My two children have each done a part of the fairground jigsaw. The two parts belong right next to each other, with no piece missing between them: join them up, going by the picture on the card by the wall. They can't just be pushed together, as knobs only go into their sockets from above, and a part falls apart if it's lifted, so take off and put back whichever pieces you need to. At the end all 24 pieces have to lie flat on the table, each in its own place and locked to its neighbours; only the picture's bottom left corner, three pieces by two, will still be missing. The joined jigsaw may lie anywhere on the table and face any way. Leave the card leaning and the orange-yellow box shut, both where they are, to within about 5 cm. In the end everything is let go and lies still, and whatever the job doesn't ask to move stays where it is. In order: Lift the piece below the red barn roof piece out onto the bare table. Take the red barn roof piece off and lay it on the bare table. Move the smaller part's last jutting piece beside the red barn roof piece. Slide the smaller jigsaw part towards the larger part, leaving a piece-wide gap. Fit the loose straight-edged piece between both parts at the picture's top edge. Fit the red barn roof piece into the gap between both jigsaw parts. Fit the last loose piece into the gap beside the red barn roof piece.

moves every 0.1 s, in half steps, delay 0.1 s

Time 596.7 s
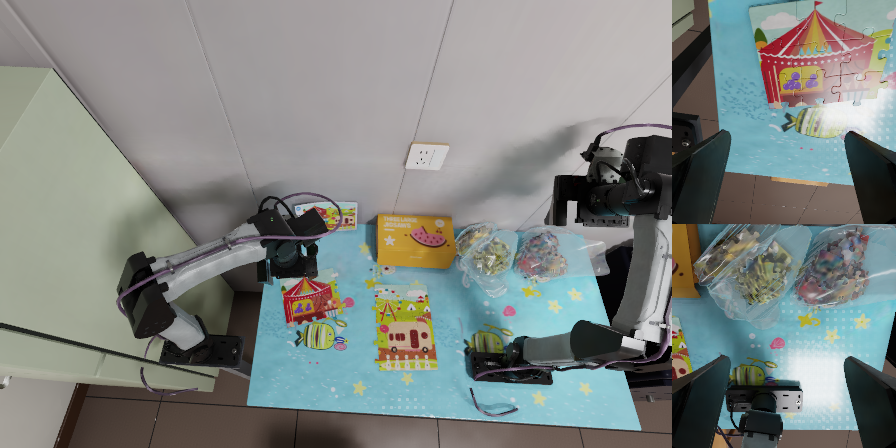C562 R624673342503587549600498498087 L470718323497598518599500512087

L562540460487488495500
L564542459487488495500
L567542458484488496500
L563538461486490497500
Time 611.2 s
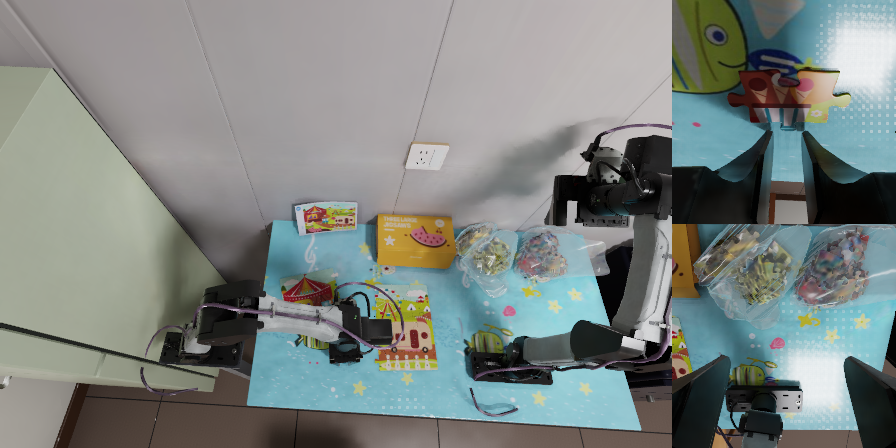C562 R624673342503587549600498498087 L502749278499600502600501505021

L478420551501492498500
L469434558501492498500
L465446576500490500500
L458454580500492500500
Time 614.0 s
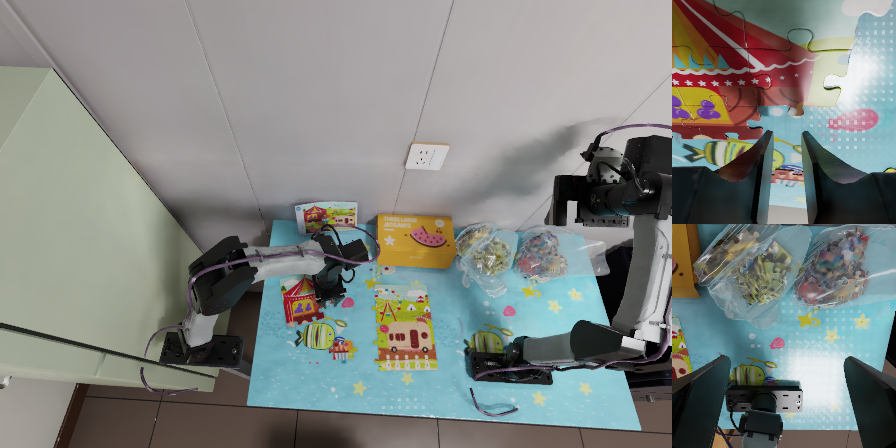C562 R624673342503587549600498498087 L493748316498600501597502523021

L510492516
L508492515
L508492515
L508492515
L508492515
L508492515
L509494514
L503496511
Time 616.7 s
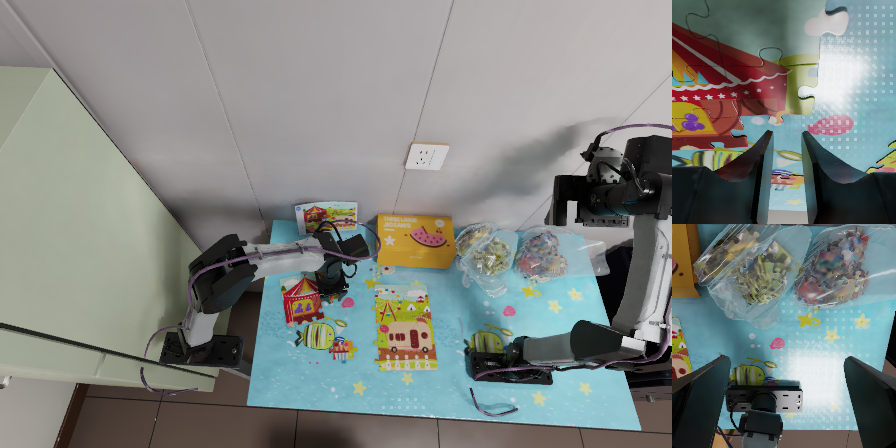C562 R624673342503587549600498498087 L496748319503600503597496522021

L486514493
L488514494
L488512494
L486512493
L486512493
L486512493
L486512493
L486512493
L489510494
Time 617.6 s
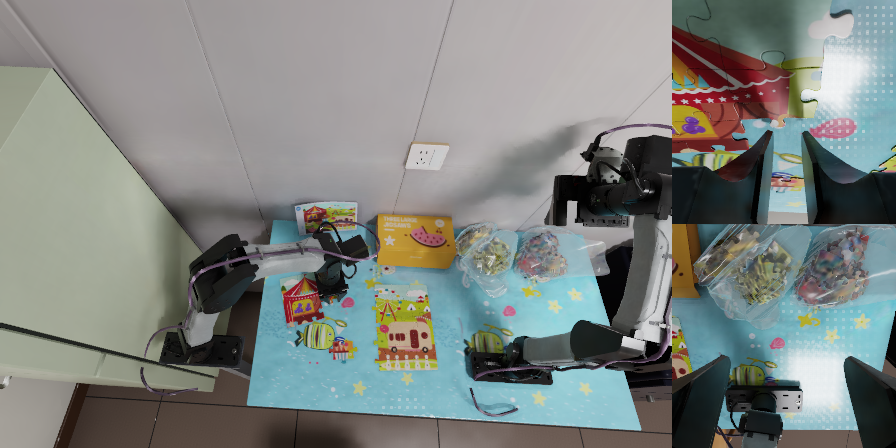C562 R624673342503587549600498498087 L495749319502600503597497522021

L496504498
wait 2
L496510498498500504500
L493518496496500507500
L493518496496500507500
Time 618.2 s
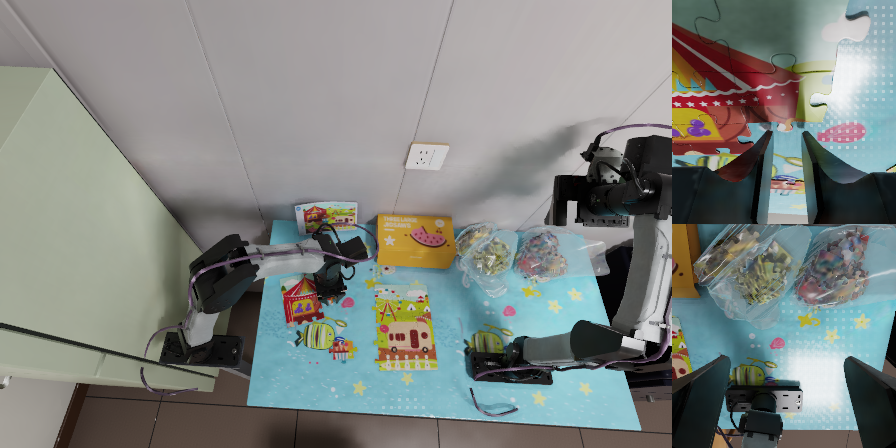C562 R624673342503587549600498498087 L494750319501600502597499522021

L495518497497500505500
L494520495496500507500
L494520495496500507500
L494520495496500507500
L494520495496500507500
L496510498498500504500
L500500500500500500500
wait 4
L500500500500500500479
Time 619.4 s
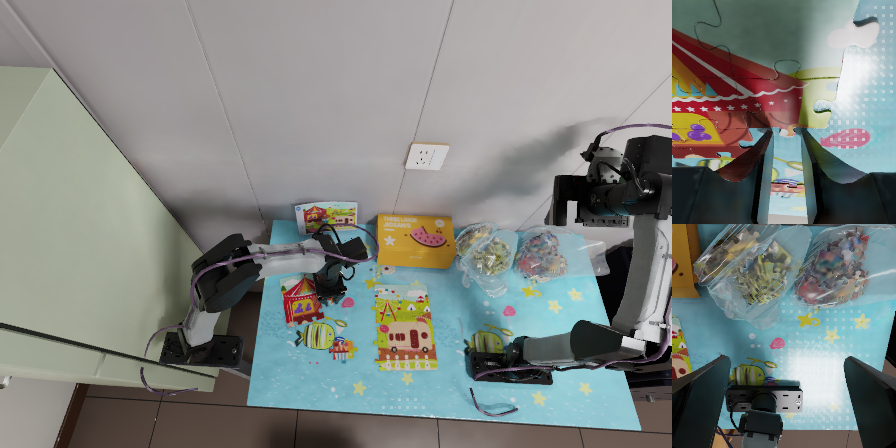C562 R624673342503587549600498498087 L494751318500600501597499522021

L500500500500500500479
L500500500500500500491
L500500500500500500491
L500500500500500500491
hold
L504488502502500496491
L507476504503500495491
L509472505504500493491
L509466505505500491491
L509468505505500491491
L509468505505500491491
L509468505505500491491
L509468505505500491491
L509468505505500491491
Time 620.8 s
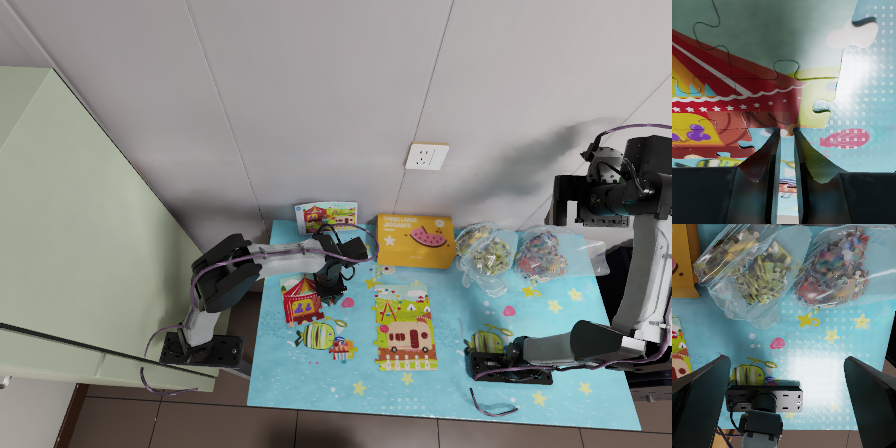C562 R624673342503587549600498498087 L494751319501600501597499522010

L507472504504500493491
L504482502
L500494500
hold
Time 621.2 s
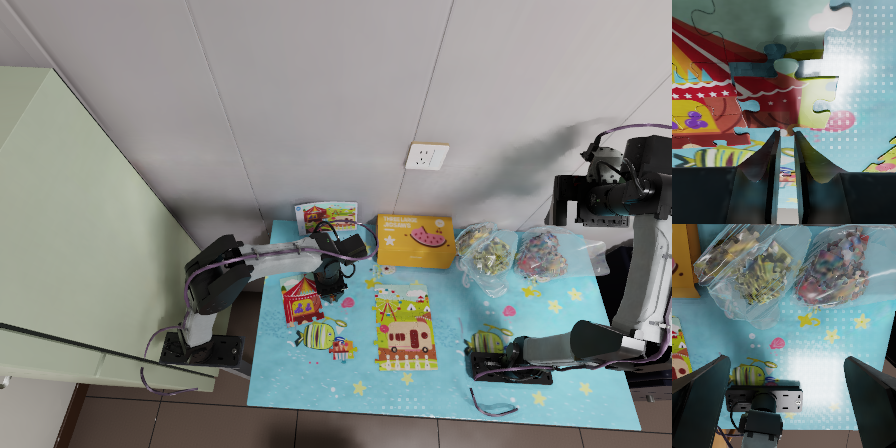C562 R624673342503587549600498498087 L495747319505600503597495522010

hold
L500482500
L500466500
L500442500
L500422500
L496432469499502502491
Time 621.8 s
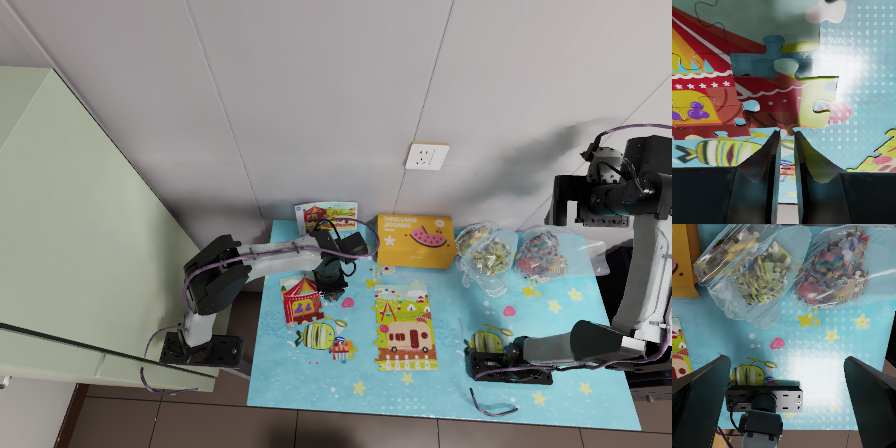C562 R624673342503587549600498498087 L496743319505600503597494522010

L490454436498506504491
L486480432496504507491
L486494414495506509491
L484502410496504512491
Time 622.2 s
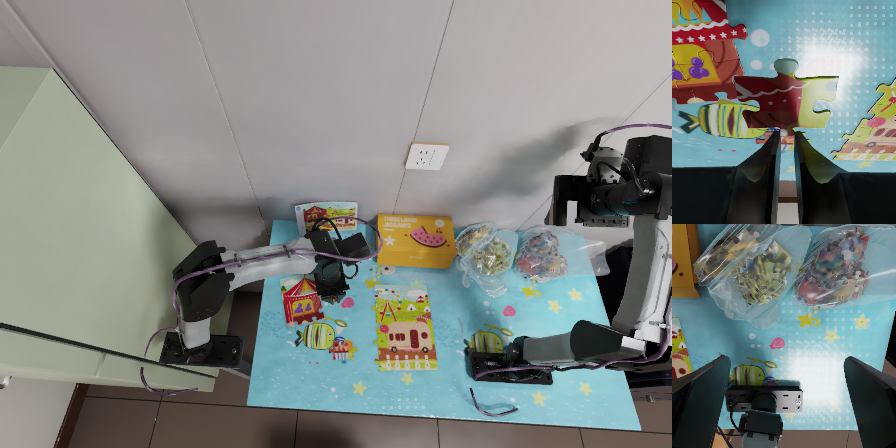C562 R624673342503587549600498498087 L496735314508600504598492518010

L482502418497502510491
L485498416498500508491
L486496414499500506491
L486498418498500508491
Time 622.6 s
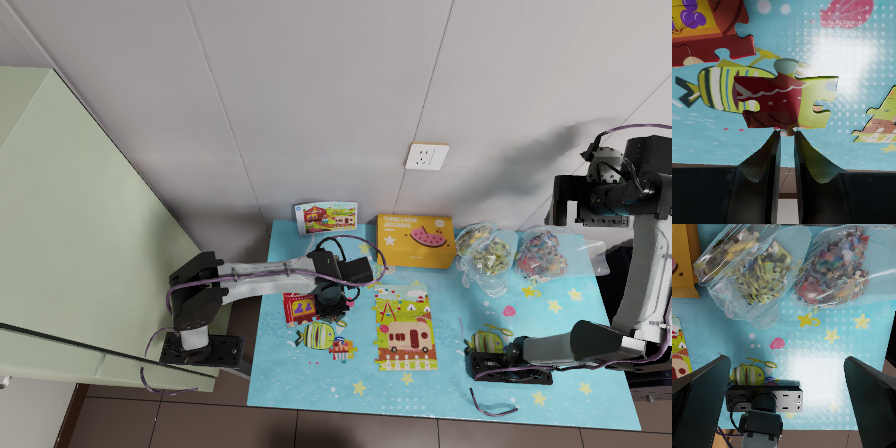C562 R624673342503587549600498498087 L496734299506600503599494513010

L485500413500500509491
L483504412500500509491
L481504416500498509491
L482504414500498509491
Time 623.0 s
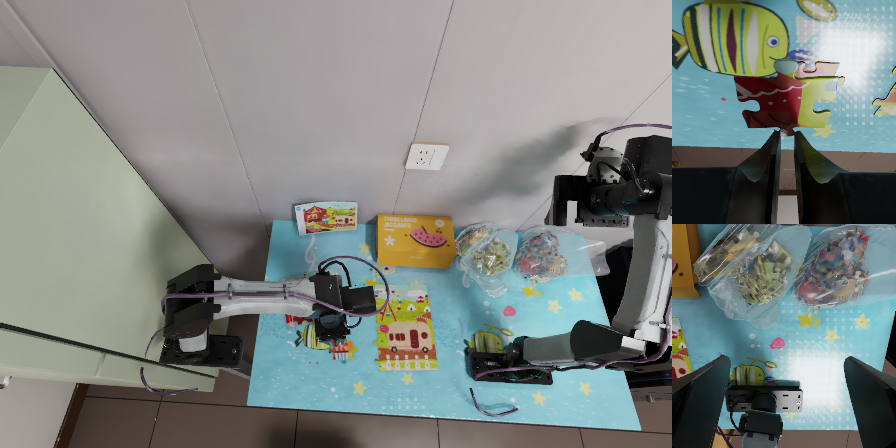C562 R624673342503587549600498498087 L496734287505600502599495509010

L484506415500498509491
L482508423502498510491
L480510422502500510491
L481510420502498510491
